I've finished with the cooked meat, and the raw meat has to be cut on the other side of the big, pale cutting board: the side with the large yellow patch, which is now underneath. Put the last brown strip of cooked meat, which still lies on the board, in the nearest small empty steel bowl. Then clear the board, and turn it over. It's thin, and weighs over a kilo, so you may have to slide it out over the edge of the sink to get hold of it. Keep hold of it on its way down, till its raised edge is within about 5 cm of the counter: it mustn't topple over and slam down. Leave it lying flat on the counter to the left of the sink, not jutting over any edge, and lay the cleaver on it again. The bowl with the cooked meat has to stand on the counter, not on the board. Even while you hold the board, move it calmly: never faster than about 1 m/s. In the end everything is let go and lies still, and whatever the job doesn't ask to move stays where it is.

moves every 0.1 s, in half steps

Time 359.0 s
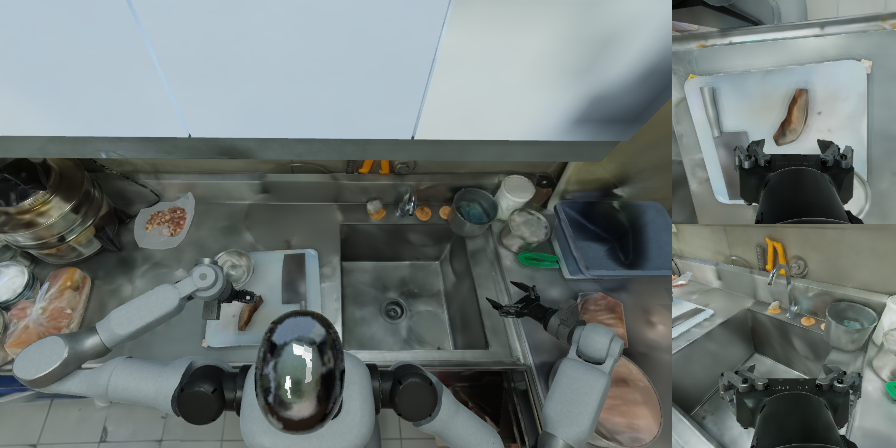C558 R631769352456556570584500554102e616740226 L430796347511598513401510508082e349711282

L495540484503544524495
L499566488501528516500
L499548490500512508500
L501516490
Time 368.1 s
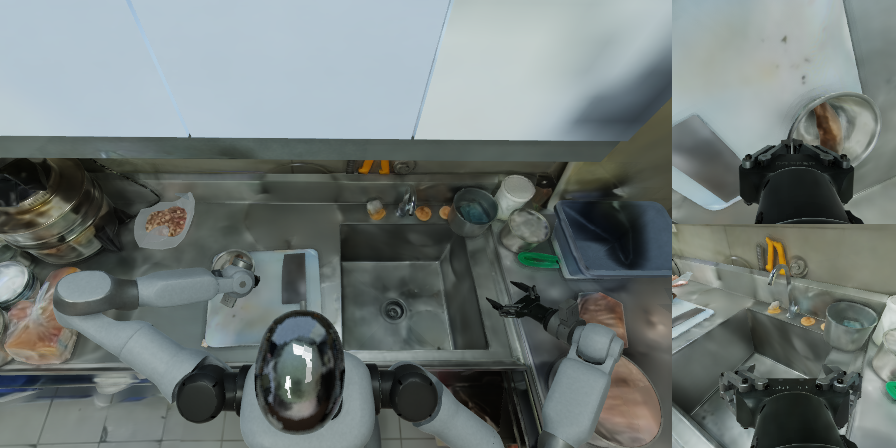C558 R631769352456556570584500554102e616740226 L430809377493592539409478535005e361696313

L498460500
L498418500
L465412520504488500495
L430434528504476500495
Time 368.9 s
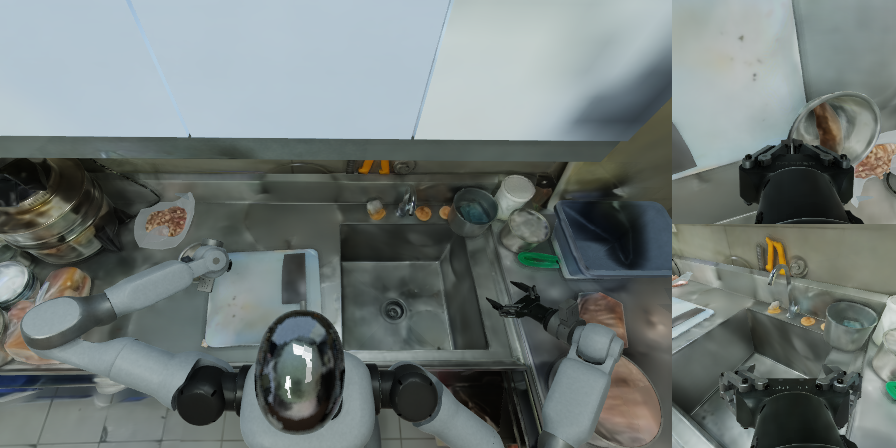C558 R631769352456556570584500554102e616740226 L403795382482592534403478507005e354697296

L378502534502460500495
L376500536502460500495
L386510532502466500495
L398522529502470502495
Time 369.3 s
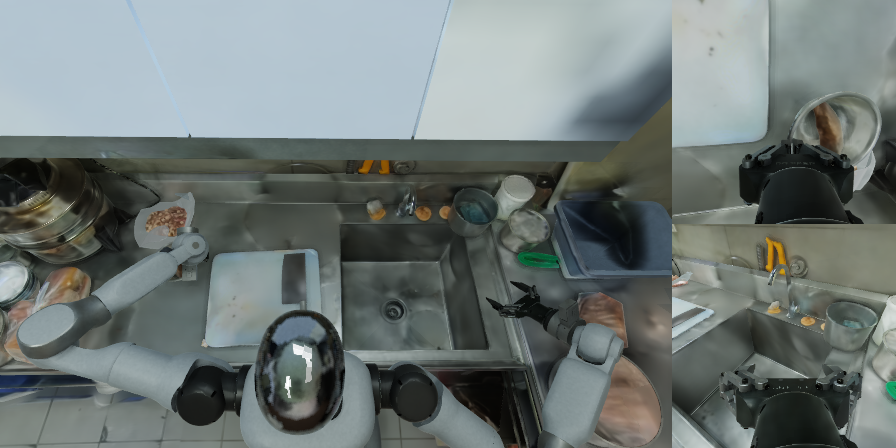C558 R631769352456556570584500554102e616740226 L380798388474592529404478482005e352699293

L439546515500482500495e507492518
L476560509500492500496
L492548502
L494534502
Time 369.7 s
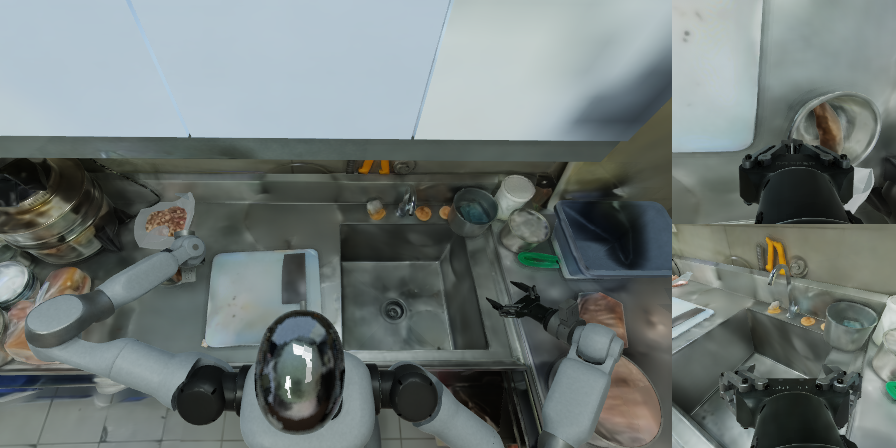C558 R631769352456556570584500554102e616740226 L375807388472592527405478477005e354699297

L496518506
L498510504
L498502506
L498498506
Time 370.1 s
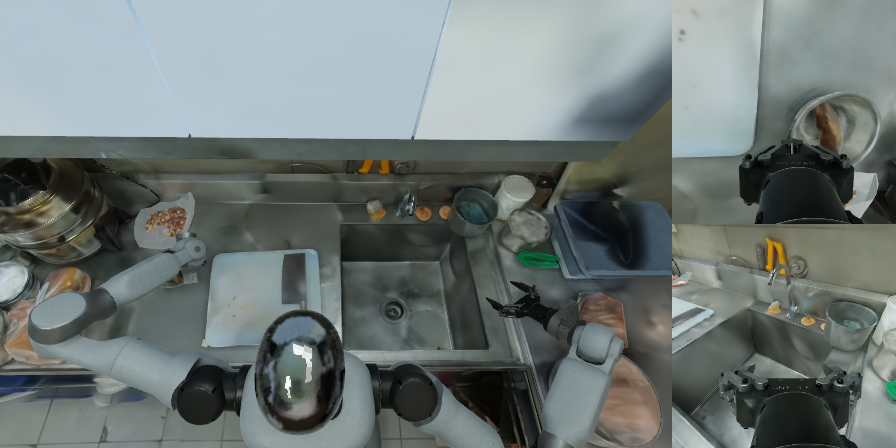C558 R631769352456556570584500554102e616740226 L375811388472592527405478477005e354699299

L496496506
L498496504
L498496504
L498496504
L498496504
L498496502
L500498502
hold
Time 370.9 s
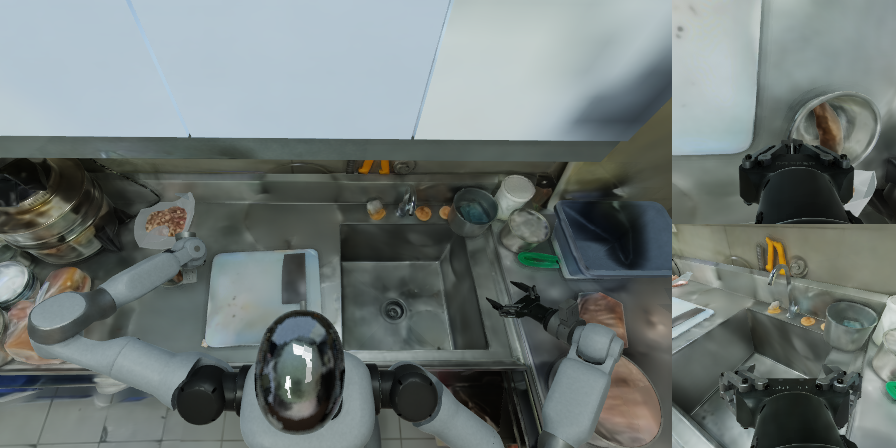C558 R631769352456556570584500554102e616740226 L375810389472592527405478477005e354699298

hold
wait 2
L500500500500500500532
L500500500500500500532
L513462487500500500525
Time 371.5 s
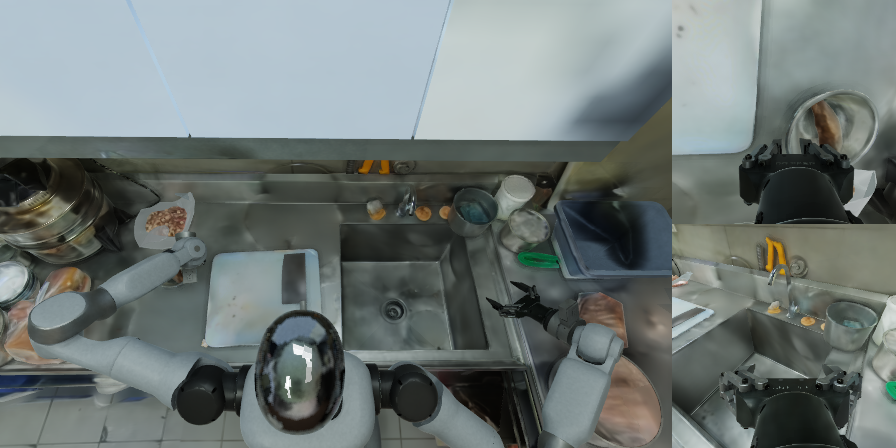C558 R631769352456556570584500554102e616740226 L374809389471592527405478476031e354698298

L527426473500500500508
L566430465
L592454459
L611482454498504496500
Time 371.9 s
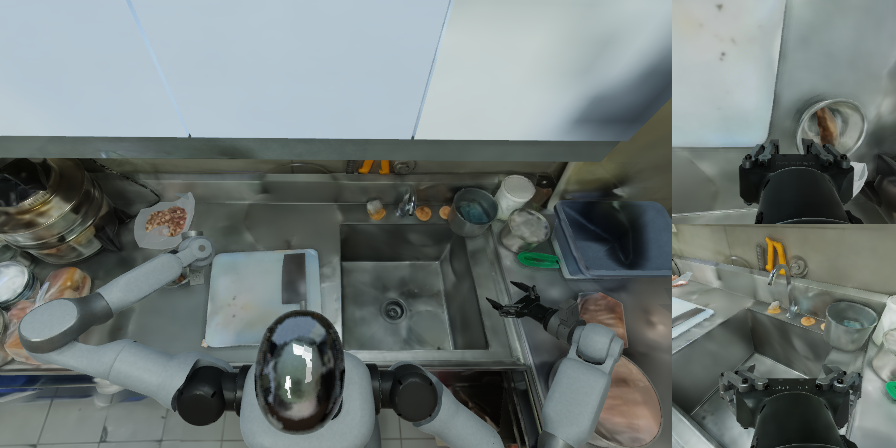C558 R631769352456556570584500554102e616740226 L387797382472592528406478475035e354696296

L616494456498504496500
L617504452496504496506
L617504452496504496506
L615504452496504496506e556446573
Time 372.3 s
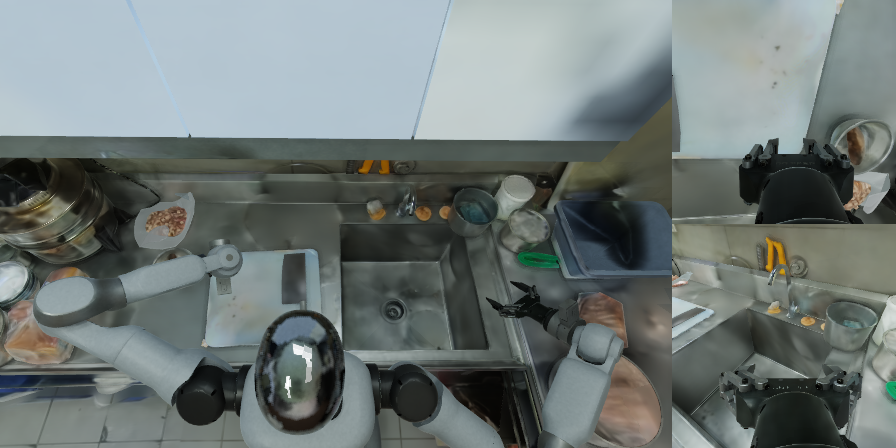C558 R631769352456556570584500554102e616740226 L410796374475593527405481476040e362688308

L615502452496506496500e564446575
L613502454494506494500
L615504454492506492500
L614502456490508491505
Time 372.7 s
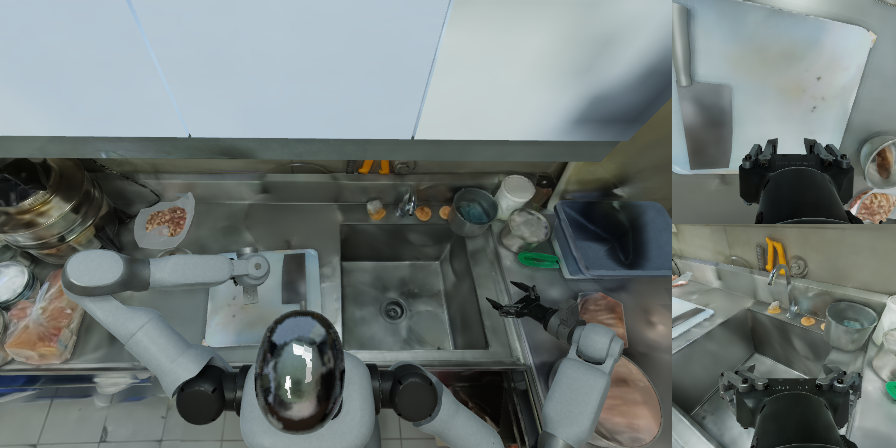C558 R631769352456556570584500554102e616740226 L434797365480595524403485480042e375680323

L615500454491508489500
L612500456491508487505
L612500456489510487500e566486548
L612500458489510487500e566490546
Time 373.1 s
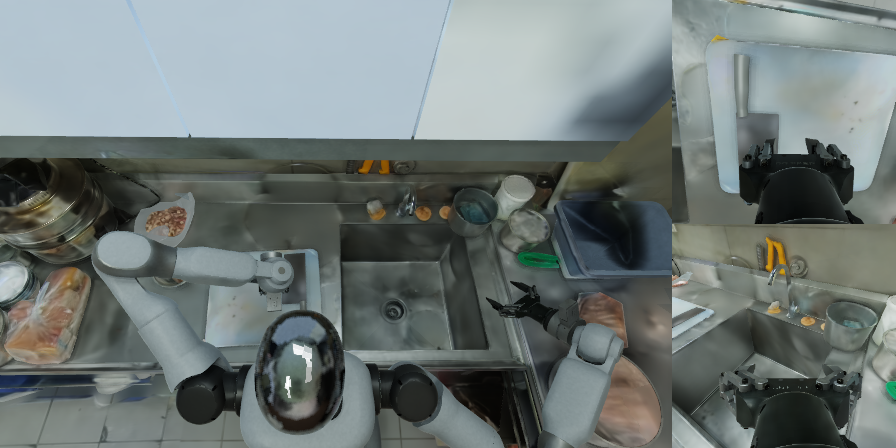C558 R631769352456556570584500554102e616740226 L457796356490598517401492487047e388678334

L612498462489508487500
L604512463489508487500
L598524469491508487500
L553554481492504494500
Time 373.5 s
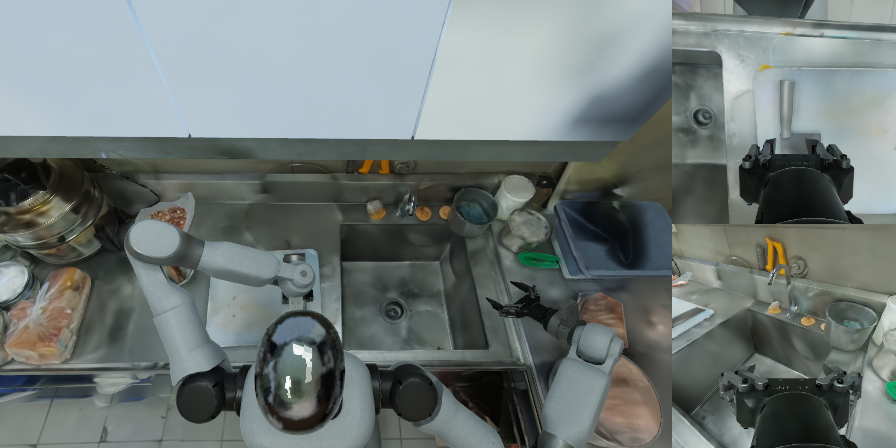C558 R631769352456556570584500554102e616740226 L477800349499599511400500493047e400680343

L518576497
L496554500
L496520498
hold
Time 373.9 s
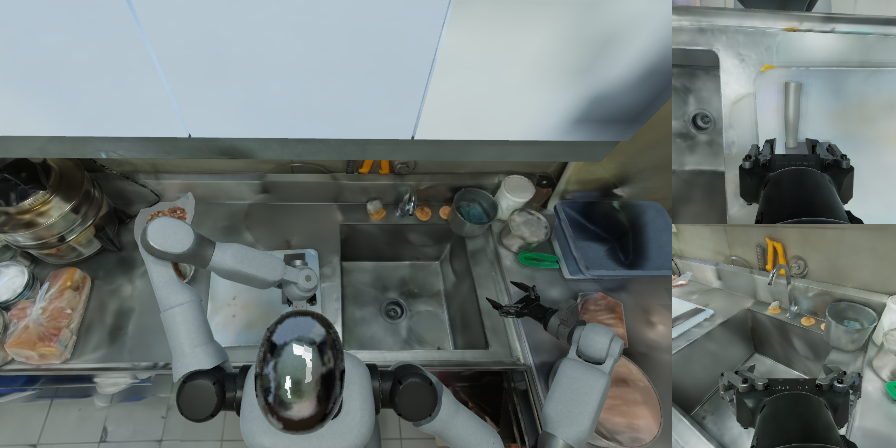C558 R631769352456556570584500554102e616740226 L478808349499600510400500493047e404685347

hold
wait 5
L498524498
L498546498
L496548496
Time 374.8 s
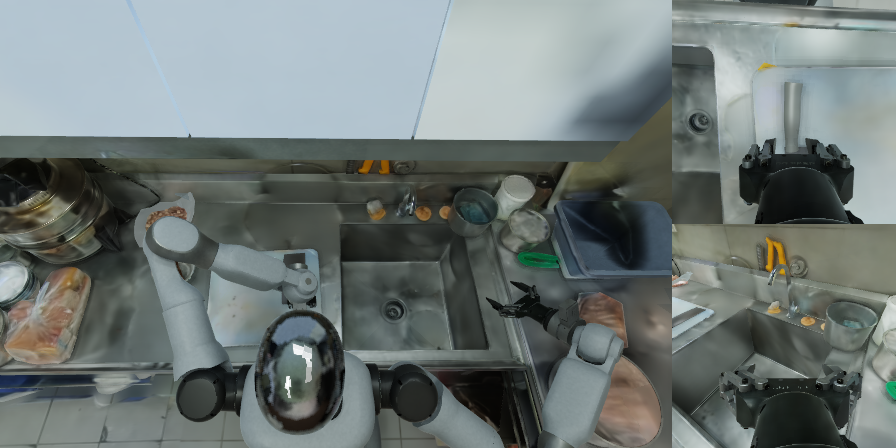C558 R631769352456556570584500554102e616740226 L478813349499599510400500493047e405687348

L498536502
L500520504500500500460
L498508500500500500460
L500502500500500500463
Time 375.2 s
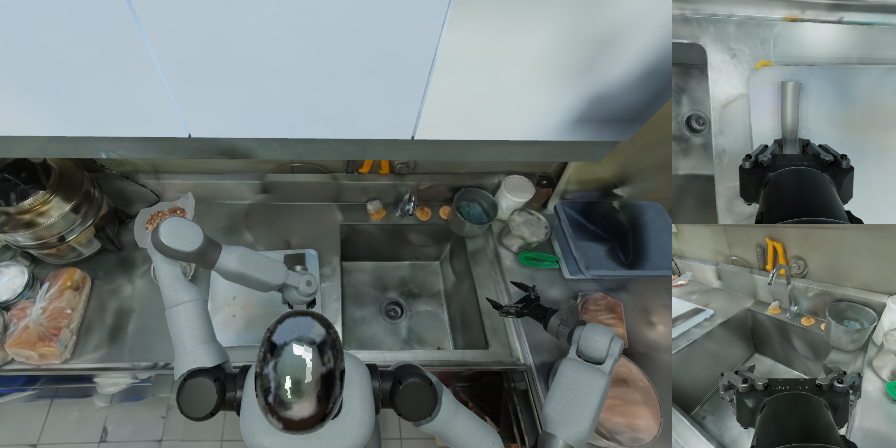C558 R631769352456556570584500554102e616740226 L478818350499600510400500493024e406690349

L500500500500500500476
L500500500500500500476
L500500500500500500476
L500458500
L498416500
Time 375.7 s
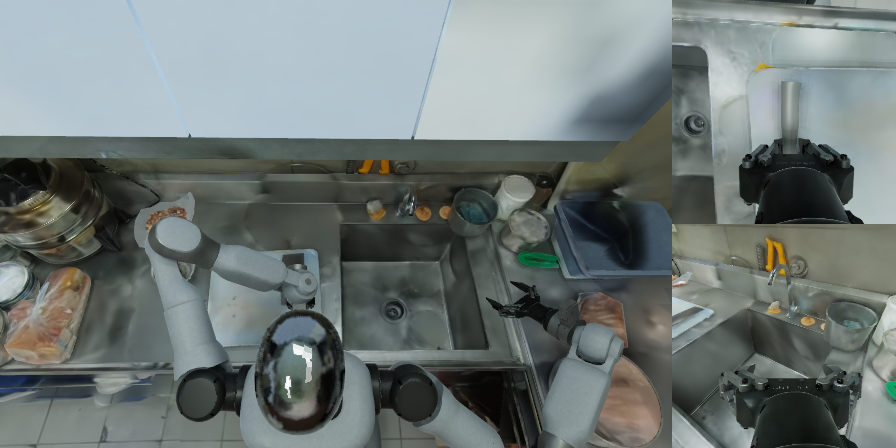C558 R631769352456556570584500554102e616740226 L477816349498600508400499492025e405689349

L472406501502494498490
L438422493502488498490
L405450481500482500490
L391468480500478500490
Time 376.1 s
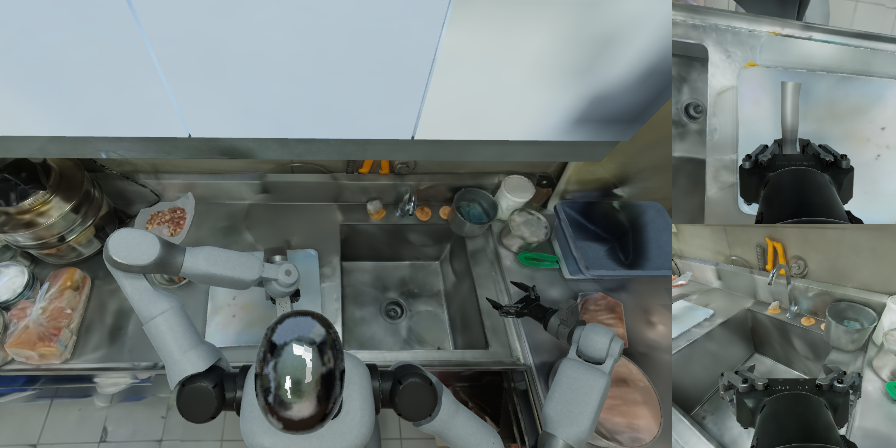C558 R631769352456556570584500554102e616740226 L466800349499600510401500484025e389681337

L383480478500478500490
L385478480500478500490
L385480478500478500490
L387482480500478500490
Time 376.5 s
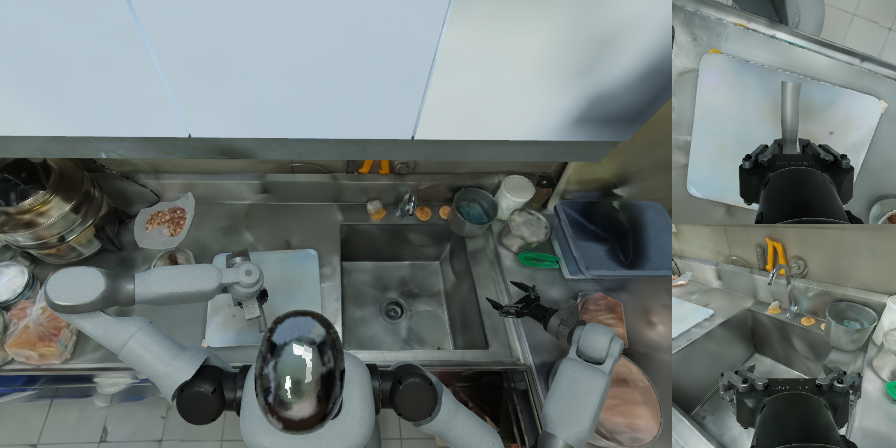C558 R631769352456556570584500554102e616740226 L441796345496600509405500468025e365685314

L387484478500476498490
L387484482502476498490
L389488482500476498490
L412492489498480502490e475582405
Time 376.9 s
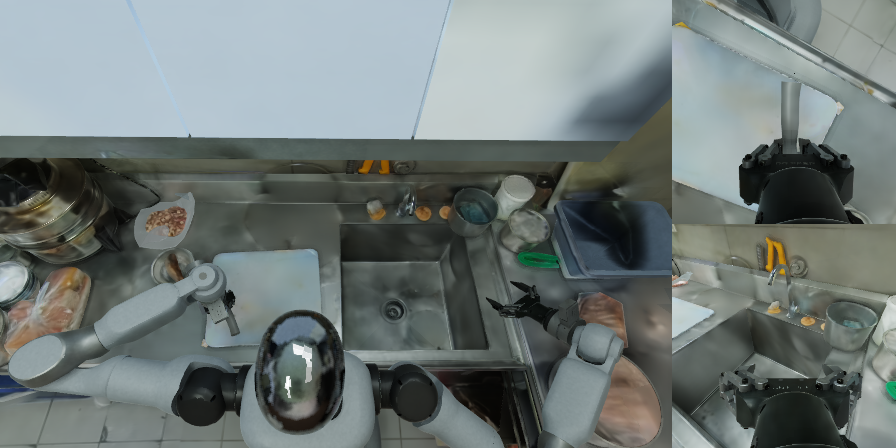C558 R631769352456556570584500554102e616740226 L415793340495600507413499451025e349707280

L438494495502486498490
L414490491504484498490
L381492484504476496490e560264379
L333490473502464498490e577274360
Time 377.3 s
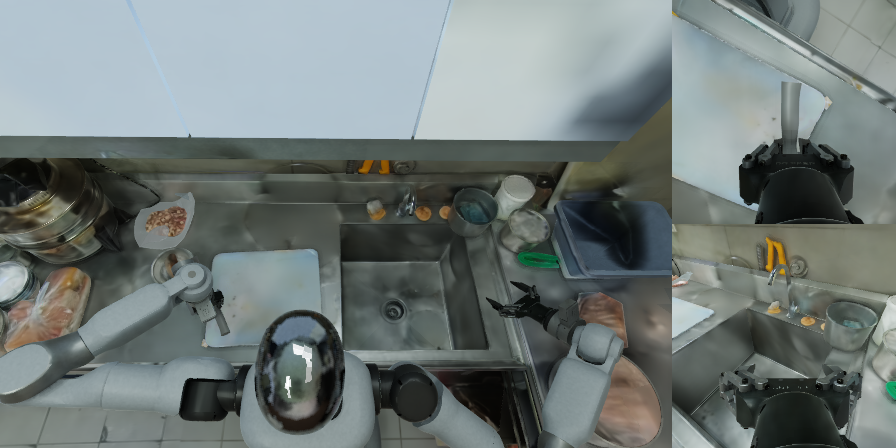C558 R631769352456556570584500554102e616740226 L404793340495600507415499447025e352692270

L309490468502454498490e581330362
L323494471502456500490e565398399
L357500478502468502490
L408530489500482500490
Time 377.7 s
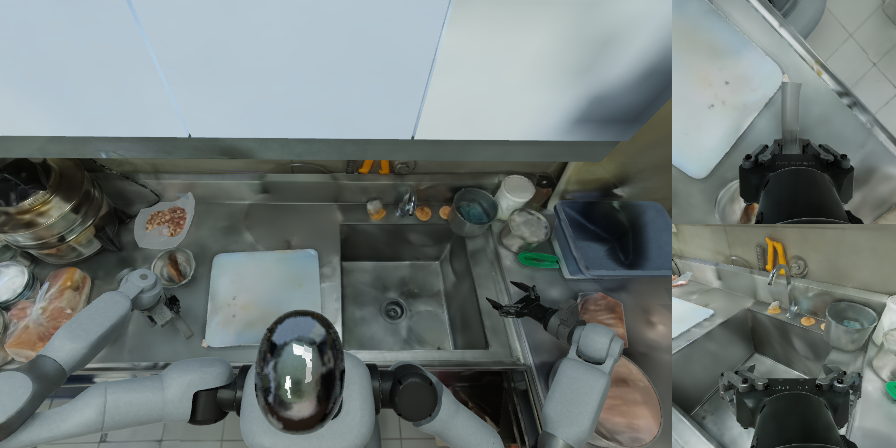C558 R631769352456556570584500554102e616740226 L374794334493600506431500428025e362671254

L424554492500486502490
L466572496500492500490
L486574497
L502576500
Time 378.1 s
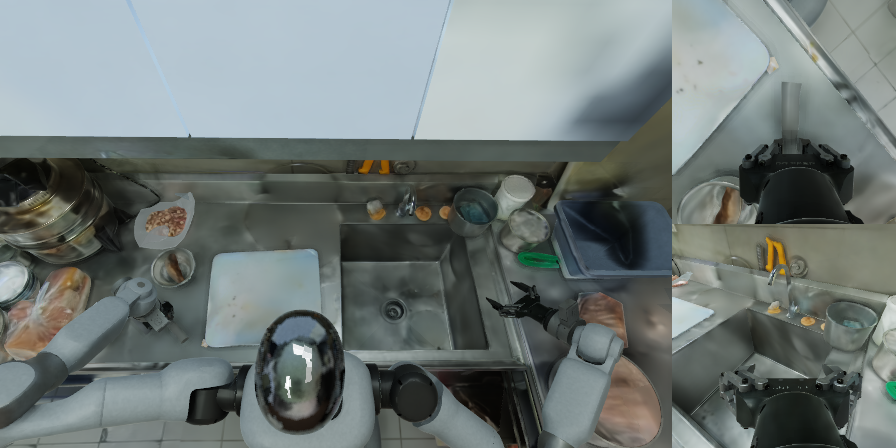C558 R631769352456556570584500554102e616740226 L367806334492600506434500425025e359676257

L498578500e478532541
L498558500e486522533
L498536500
L498518504
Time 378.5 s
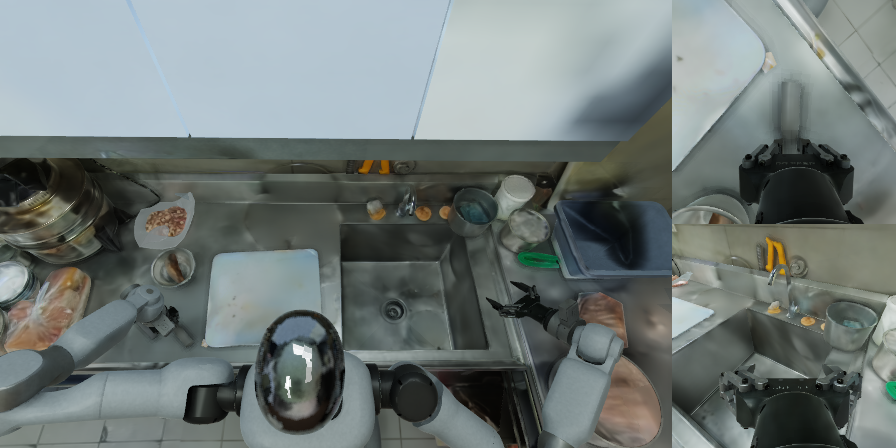C558 R631769352456556570584500554102e616740226 L367819333493600506434500424025e356681264

L500512502
L498504502
hold
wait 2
L500500502500500498524
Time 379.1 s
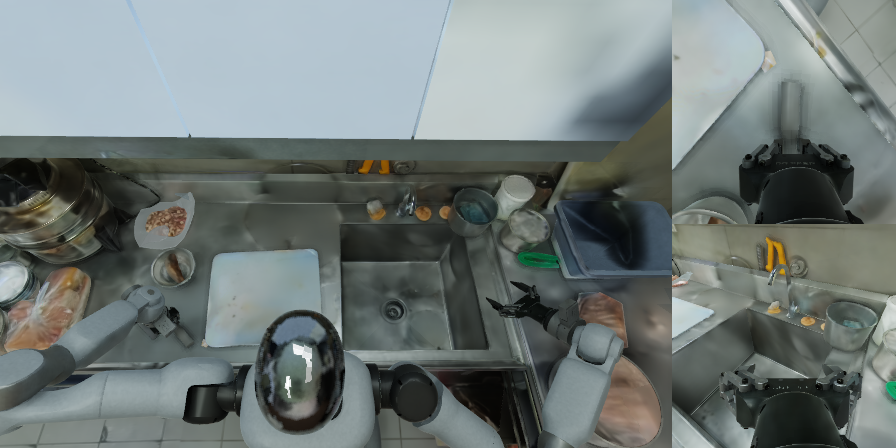C558 R631769352456556570584500554102e616740226 L367820333493600506434500424025e355682264

L500500502500500500524
L506454502502500500519
L516410505502502498500
L533422558508512492480
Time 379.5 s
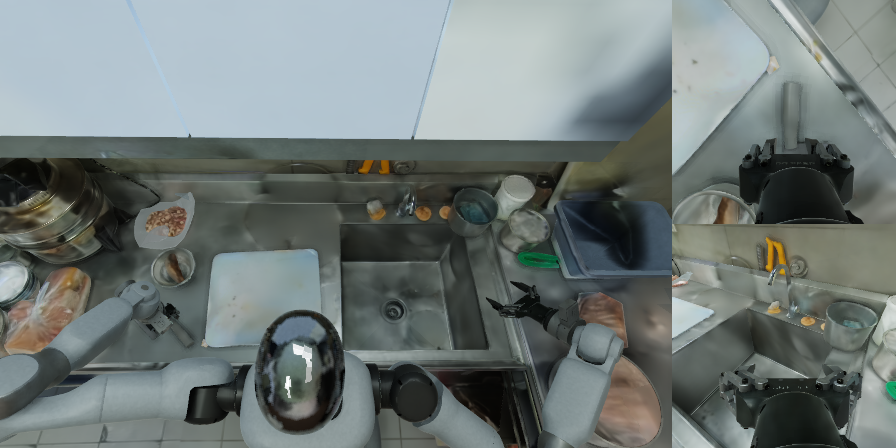C558 R631769352456556570584500554102e616740226 L368810335494600507433502425043e358678261

L555464599511522487480
L560492619515526481468e468560540
L553500625519528479478e470568544
L543534590515520485478
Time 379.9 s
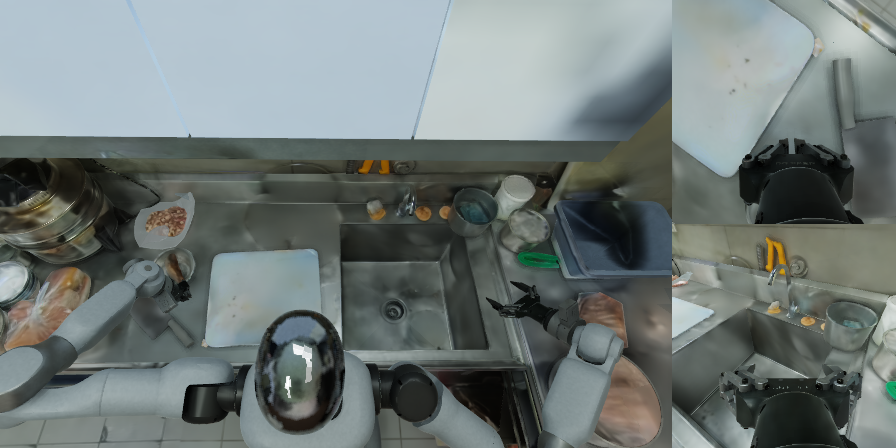C558 R631769352456556570584500554102e616740226 L379807355508598516423516439011e353687266

L539562560509512490489
L525546523502506494500
L506512508
L496496502
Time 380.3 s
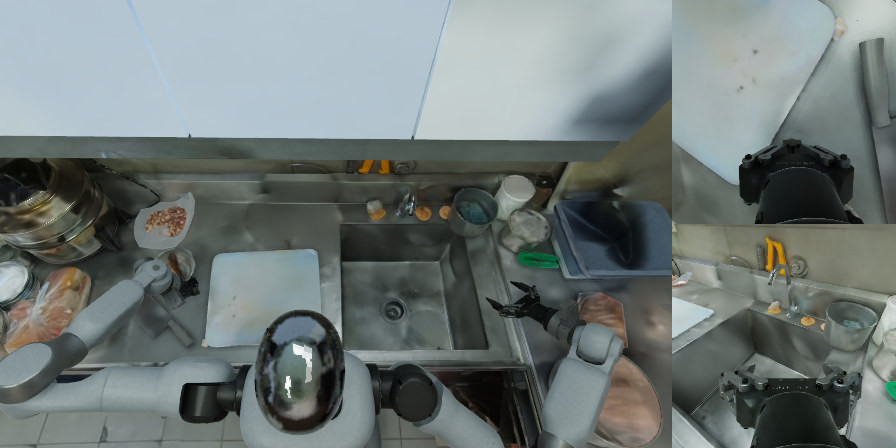C558 R631769352456556570584500554102e616740226 L384815363513597520420522444000e350699270

L498498500
hold
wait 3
R454514504491482481494 L504520500
R407528509484466461494 L508538500
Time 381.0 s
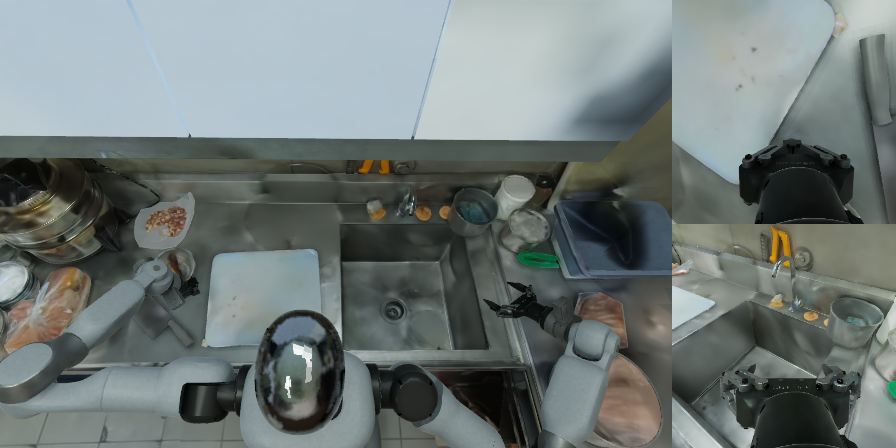C558 R626771353457563564580495559099e617737227 L385817363513597520420522444000e349700271

R375528515482454453490 L518532497
R375530511480456453493e534430534 L522512497
R375534511484454455490e536432542 L530500500
R373540509490450457493 L538498500
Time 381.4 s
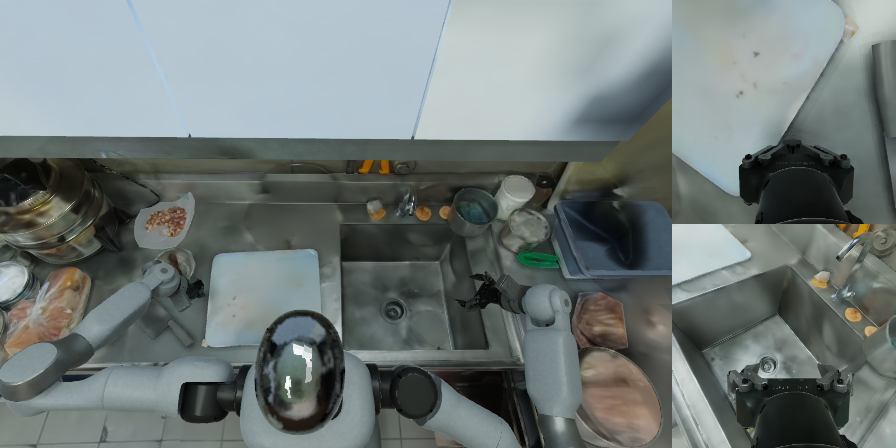C558 R606777355463581545558482580090e622727233 L388820363512597520420522444000e349704272

R377542510504448464489 L552498501
R377544510516446471492 L564498501
R388548502527446483490 L578498502
R394548500534446492494 L584498500
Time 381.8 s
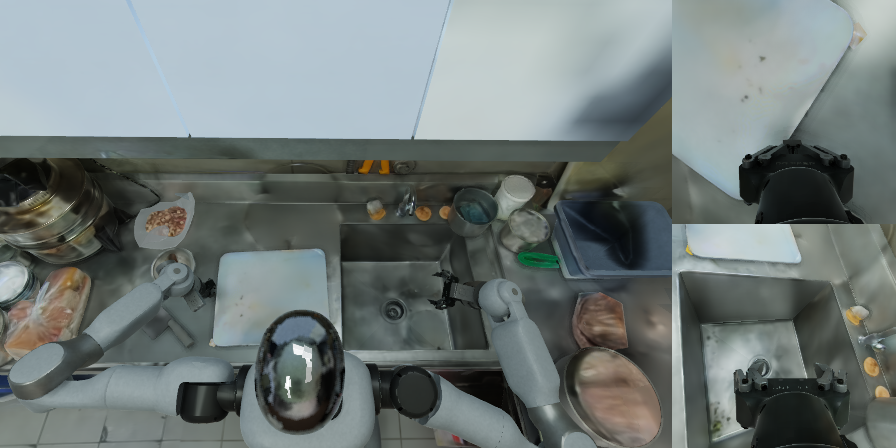C558 R581786359464583544515459590076e625724238 L399820363511597520420521443000e348714274

R414548497538452500493 L578498500
R418544494540452506495 L576496500
R432544492540456510493 L576496500
R436544495539458514495 L578496500
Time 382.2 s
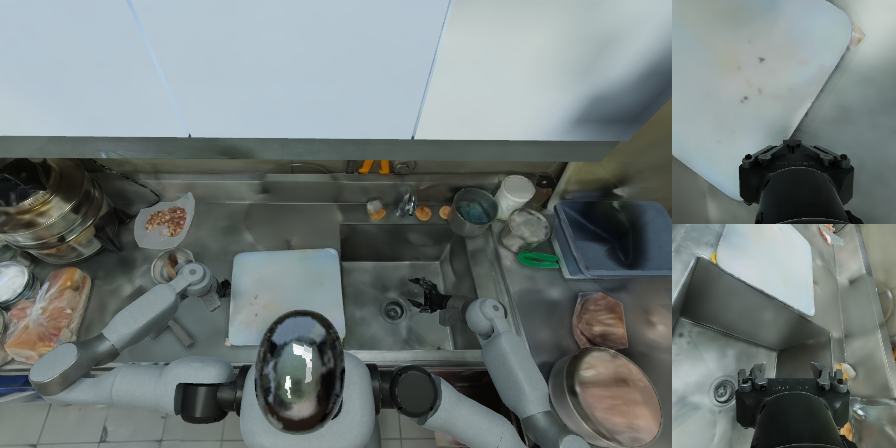C558 R566792360448568551490435575070e623724234 L410820363511597519420521443000e349726277

R446546495539458514494 L576496500e519592521
R448544497541458514500 L576498500e523590525
R450544499541458514495 L566498499
R448544499539458514500e540486616 L554498499
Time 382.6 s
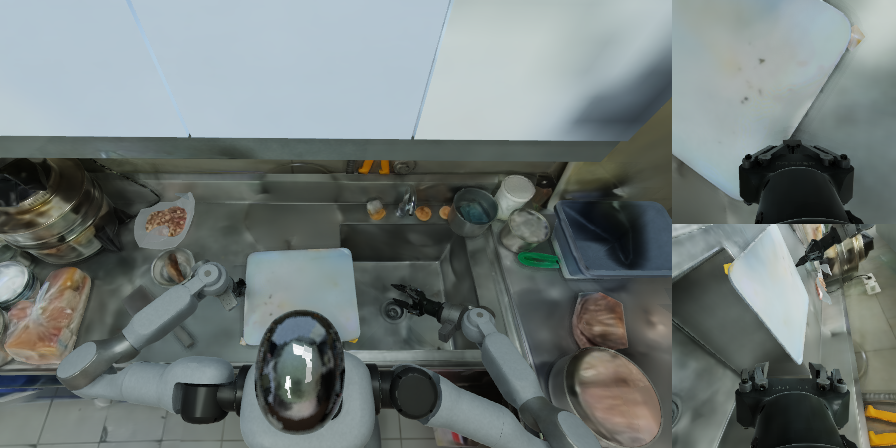C558 R552800360423541549478411540063e627724247 L424820363512597520420521443000e353742282

R450544499539458514494e543456673 L530498498
R448548497541454514500 L516500497
R444560495541454512495e492438796 L482454497e482444495
R439572489542452508500e455480792 L456410498e471402480
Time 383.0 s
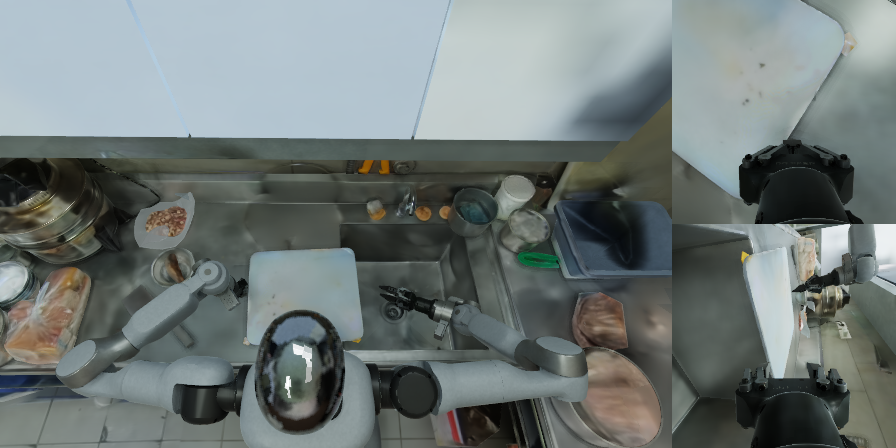C558 R542805362409520536481402506057e631716285 L424814362514597518420522444000e352740283

R439582487524466503500e442520717 L460430508
R448584495502486498500 L490478503
R476546499 L506500496
R492514500 L504502496
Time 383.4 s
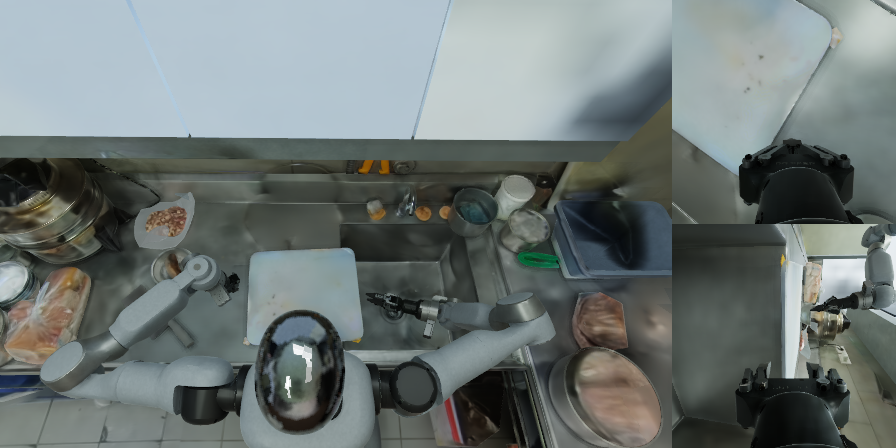C558 R534817361405518527481402498056e623720311 L420808363513597520420522444000e350732281

L504502496
hold
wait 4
R467504512502500500492
R437508525502500500492
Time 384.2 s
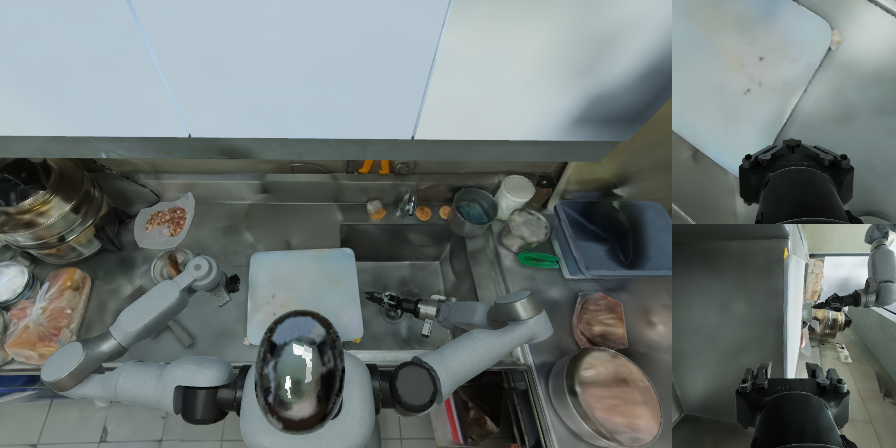C558 R533818363406518529481402498054e623720312 L420809363513597520420522444000e350733281

R419508522500496502489
R423510520498498502493e456508568
R439510515498498500495e457502562
R452508501
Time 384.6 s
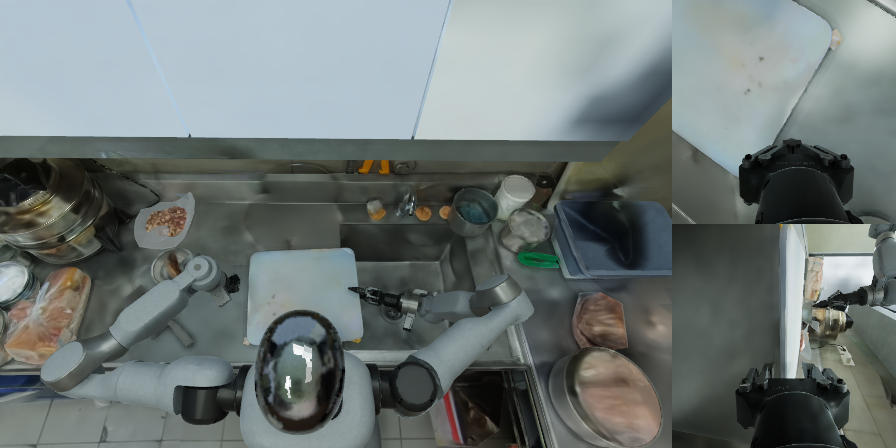C558 R517820368405517527482402498043e615723325 L420809363513597520420522444000e350733281

R476506501500498500460
R488502499500500500460
R498502498500500500469e485492519
R498498500500500500483e487490517
